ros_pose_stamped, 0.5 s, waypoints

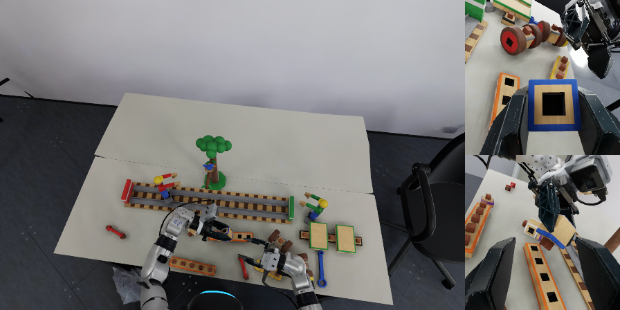R 251 -56 115, 26 97 -3, 90 -23 36, 48. L 295 1 97, -18 -95 -26, -88 4 47, 31. Camera 49 -21 1073, 49 3 -87, 9 -100 1
right_pose: {position: {x: 0.2509, y: -0.0565, z: 0.1146}, orientation: {x: -0.478, y: -0.534, z: -0.623, w: 0.314}}
right_gripper: {position: 0.0482}
left_pose: {position: {x: 0.2952, y: 0.0007, z: 0.0974}, orientation: {x: 0.642, y: -0.464, z: 0.261, w: 0.552}}
left_gripper: {position: 0.0312}

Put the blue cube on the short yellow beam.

right_pose: {position: {x: 0.2130, y: -0.0604, z: 0.1530}, orientation: {x: -0.371, y: -0.448, z: -0.767, w: 0.270}}
right_gripper: {position: 0.0484}
left_pose: {position: {x: 0.2722, y: -0.0042, z: 0.1355}, orientation: {x: 0.604, y: -0.330, z: 0.208, w: 0.695}}
left_gripper: {position: 0.0000}
